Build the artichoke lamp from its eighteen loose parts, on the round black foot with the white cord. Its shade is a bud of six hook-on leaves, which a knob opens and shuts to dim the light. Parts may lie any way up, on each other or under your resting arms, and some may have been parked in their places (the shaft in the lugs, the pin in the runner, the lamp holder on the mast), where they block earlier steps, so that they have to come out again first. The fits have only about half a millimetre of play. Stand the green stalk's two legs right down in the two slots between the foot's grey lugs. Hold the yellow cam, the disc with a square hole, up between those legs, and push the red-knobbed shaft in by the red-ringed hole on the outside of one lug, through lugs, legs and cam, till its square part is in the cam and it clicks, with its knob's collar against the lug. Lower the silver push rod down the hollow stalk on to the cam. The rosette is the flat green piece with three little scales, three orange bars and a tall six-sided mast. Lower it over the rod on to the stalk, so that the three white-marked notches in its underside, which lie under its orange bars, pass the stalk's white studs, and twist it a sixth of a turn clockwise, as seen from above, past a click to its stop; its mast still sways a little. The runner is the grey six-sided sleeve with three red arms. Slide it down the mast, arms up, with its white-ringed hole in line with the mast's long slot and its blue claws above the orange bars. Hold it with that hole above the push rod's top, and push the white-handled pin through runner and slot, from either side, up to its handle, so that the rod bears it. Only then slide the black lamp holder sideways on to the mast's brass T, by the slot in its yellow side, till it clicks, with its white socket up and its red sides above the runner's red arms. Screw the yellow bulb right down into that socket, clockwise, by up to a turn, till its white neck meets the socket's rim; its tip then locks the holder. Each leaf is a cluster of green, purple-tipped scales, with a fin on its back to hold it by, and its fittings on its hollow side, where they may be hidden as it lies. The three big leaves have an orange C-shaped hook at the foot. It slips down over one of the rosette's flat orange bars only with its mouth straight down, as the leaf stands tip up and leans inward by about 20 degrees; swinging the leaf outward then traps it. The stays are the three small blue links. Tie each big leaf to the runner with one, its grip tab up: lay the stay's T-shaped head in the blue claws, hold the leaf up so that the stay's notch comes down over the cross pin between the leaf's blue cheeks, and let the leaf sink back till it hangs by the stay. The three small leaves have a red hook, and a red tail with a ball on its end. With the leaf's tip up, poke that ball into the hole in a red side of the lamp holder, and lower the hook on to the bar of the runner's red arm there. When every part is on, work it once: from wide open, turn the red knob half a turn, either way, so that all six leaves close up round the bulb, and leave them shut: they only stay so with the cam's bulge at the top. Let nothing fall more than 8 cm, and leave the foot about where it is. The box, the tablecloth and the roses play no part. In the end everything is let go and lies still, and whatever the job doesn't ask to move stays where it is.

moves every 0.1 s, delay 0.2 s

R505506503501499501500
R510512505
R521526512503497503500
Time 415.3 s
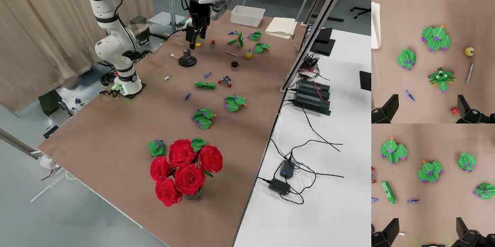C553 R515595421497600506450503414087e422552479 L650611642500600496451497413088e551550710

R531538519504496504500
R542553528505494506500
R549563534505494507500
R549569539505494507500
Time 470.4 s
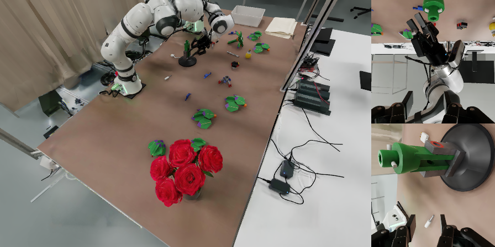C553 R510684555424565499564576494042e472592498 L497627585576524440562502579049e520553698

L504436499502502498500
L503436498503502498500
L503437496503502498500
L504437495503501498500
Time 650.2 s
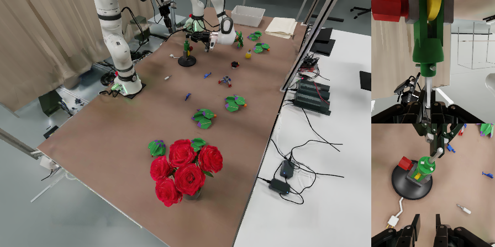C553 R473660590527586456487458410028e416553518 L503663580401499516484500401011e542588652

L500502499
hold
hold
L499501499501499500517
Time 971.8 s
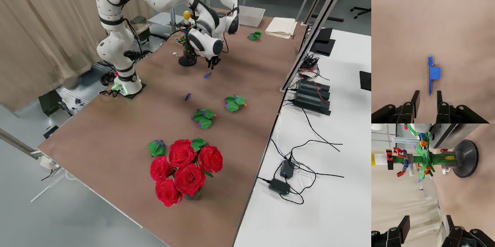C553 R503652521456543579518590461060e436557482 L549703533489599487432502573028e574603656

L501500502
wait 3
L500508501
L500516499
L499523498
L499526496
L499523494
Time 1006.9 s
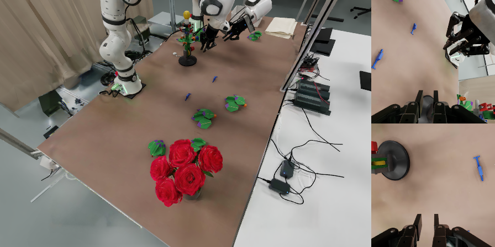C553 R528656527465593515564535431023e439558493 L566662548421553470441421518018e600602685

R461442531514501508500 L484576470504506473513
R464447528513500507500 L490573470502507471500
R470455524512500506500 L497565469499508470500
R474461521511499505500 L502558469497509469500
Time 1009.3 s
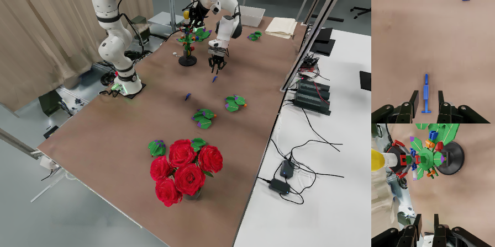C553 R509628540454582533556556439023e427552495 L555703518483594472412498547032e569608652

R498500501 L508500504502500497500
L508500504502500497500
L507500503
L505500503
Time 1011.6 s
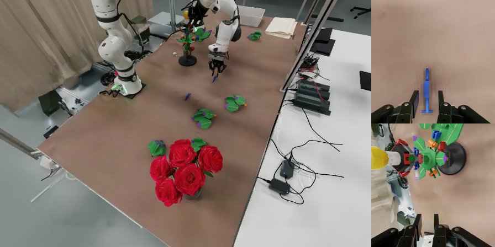C553 R509628541454582534557556440023e426552495 L556712519485596475412499548032e567612650

L498511490497499501500
L498513490497499501500
L498513490497500501500
L498512491497500501500
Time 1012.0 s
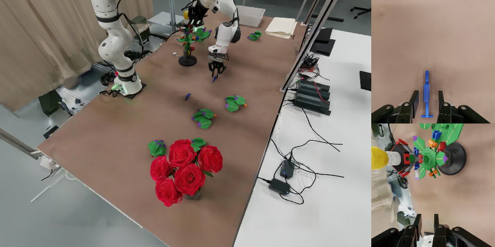C553 R509628541454582534557556440023e426552495 L556714518486596475412499548032e566614649

L499509491497500501500
L499507492497499501500
L500506492497499501500
L500505493497499501500
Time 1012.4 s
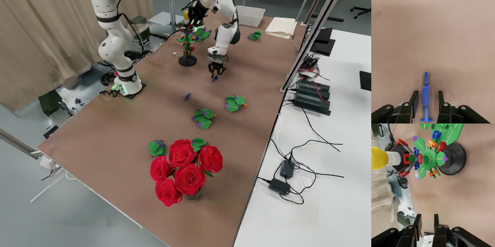C553 R509628541454582534557556440023e426552495 L556715517486596475412499548032e565615648

L499505493497500501500
L499506494
L499506494
L499506494
L499506494
L499506494
L499506494
L499506495
L499504496
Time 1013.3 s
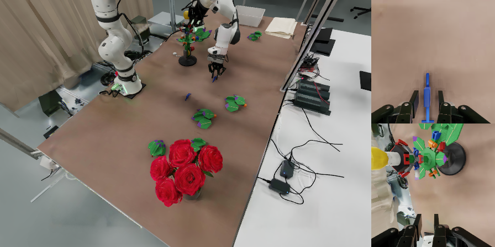C553 R509628541454582534557556440023e426552495 L556715517486595473412500548032e565616648

L499501497
L499499498
L498497499
L497497500
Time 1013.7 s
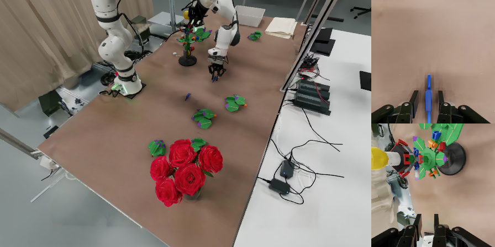C553 R509628541454582534557556440023e426552495 L556717516485595472412500548032e566617648

L497497500
L497497500
L497497500
L497497500
L497497500
L497498500
L498498500
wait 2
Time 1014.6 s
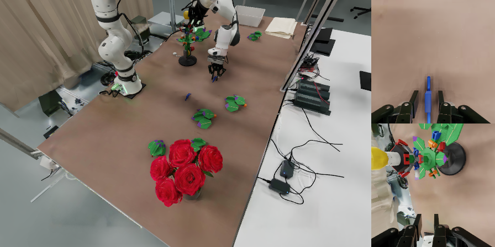C553 R509628541454582534557556440023e426552495 L556717515485595472412500548032e565617648

hold
hold
hold
hold
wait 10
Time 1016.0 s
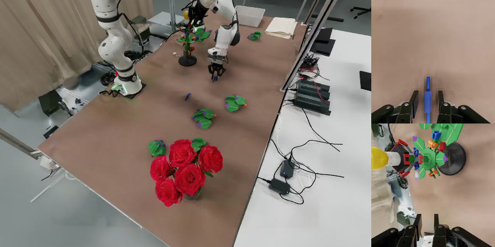C553 R509628541454582534557556440023e426552495 L556716515485595472412500548032e566617648

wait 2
L500500501500499500468
L500500501500499500468
L500500501500499500470
L500500501500499500487
L500500501500499500491
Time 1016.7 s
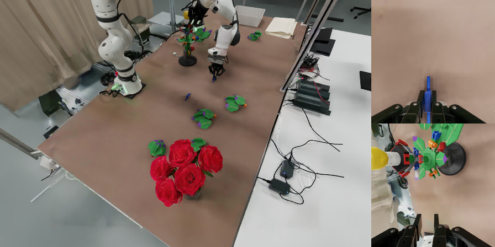C553 R509628541454582534557556440023e426552495 L556716515485595472412500548009e566617648

L500500501500499500491
L499500501500500500491
L499500501
hold
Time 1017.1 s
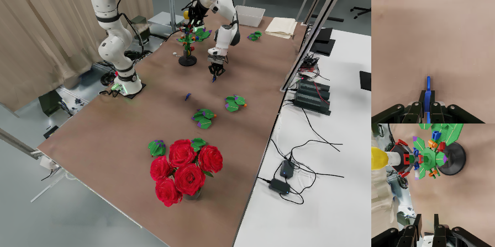C553 R509628541454582534557556440023e426552495 L556716515485595472412500547009e566617648

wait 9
R501505505502499499500 L500493500
R501510509503497498500 L500485500
R501522518506494494500 L503469507504493502491
R501532526508492491500 L505456515508485504491
R499543532510489488500 L509447531515472507491
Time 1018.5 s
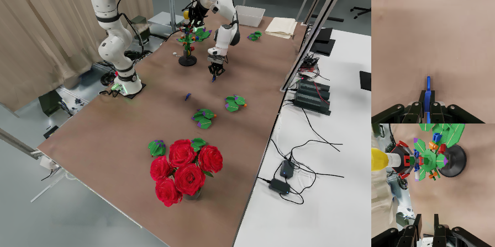C553 R510630543456582535560556443023e426552496 L555715515484595472411499546009e566615649

R496548535510487485500 L511443544520461509491
R493547531509487485500 L512440553523454510491
R491543526508488485500 L512440557523450511491
R490535518507490486500 L511439558522449511491
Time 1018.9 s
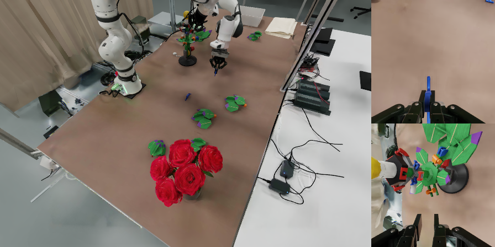C553 R511646555464584540575552460023e426552497 L558697525484597484401484505009e567603653

R490529513506491486500 L509438557521448511491
R490521507504493488500 L506434557521447511491
R490516504502494489500 L502430555520447512491
R491509502501496491500 L497424553519448513491
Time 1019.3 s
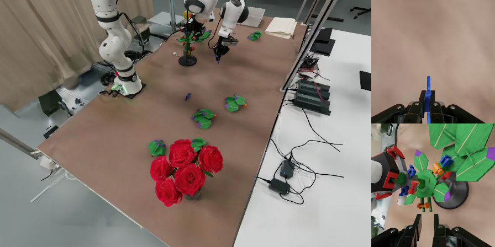C553 R510657560470585544584545471023e425552499 L561679541477597495417478449009e568587662

R492505502501497493500 L493420552518448515491
R493500501500498495500 L489416550517450516491
R494497500500499496500 L486414547516451518491
R495495499499499497500 L479413545515454519491
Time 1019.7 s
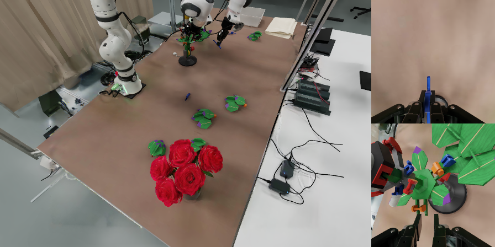C553 R509660561473586544587541474023e423551499 L561660553466594498454481413009e566575672

R495495499 L473413543514457521491e465453550
R495495499 L457436541512463521491e457457549
R495495499 L443458539510469520491
R495495499 L438497536506479514491
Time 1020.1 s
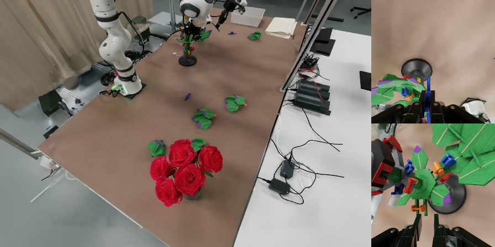C553 R509660561473586544587541474023e423551499 L554636566448585493501493400009e560562685

R495495499 L439526532502487508491
R496495499 L448540528499492503491
R497496499 L454542525497496501491
R498498500 L464534521496498499491
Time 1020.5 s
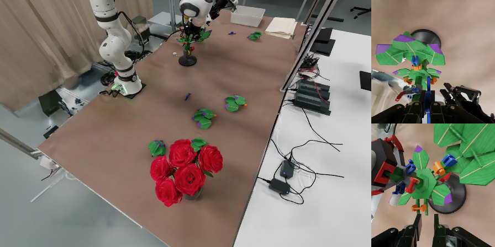C553 R508660561474586543588540474023e422551500 L536642578440579491519504402009e549554695

L471527516495499499491
L481519507494500499491
L487514499493500499491
L492507492493500500491
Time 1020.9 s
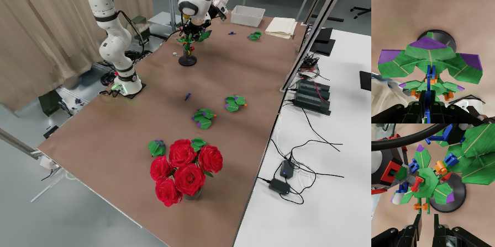C553 R508659561475587542589538474023e420550500 L527659588441581492521506402009e543552698

L493501488493500501491
L493493485493501502491
L492488483493501502491
L492485481493501503491
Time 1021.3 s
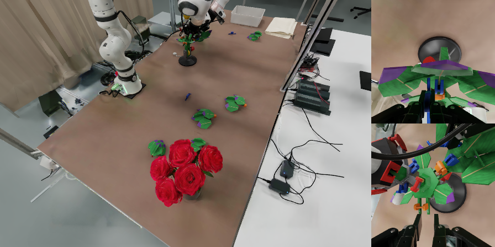C553 R508659561475587543588539474023e420550500 L527664590443582492521505402009e542552699

L492484481493501503491
L492484481493501503491
L492484481493501503491
L492484481493501503491
L492484481493501503491
L493486484495501502491
L496489488497500501491
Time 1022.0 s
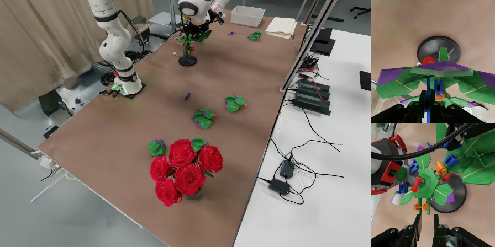C553 R508659561475587543588539474023e420550500 L526664589442581490521503402009e542552698

L499493492
L501495495
L502496496
L502496497
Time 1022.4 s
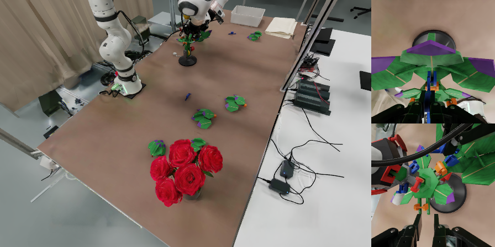C553 R508659561475587543588539474023e420550500 L525662586442580488520500402009e542552698

L502496497
L502496497
L501496497
L501496497
L501497497
L500498498
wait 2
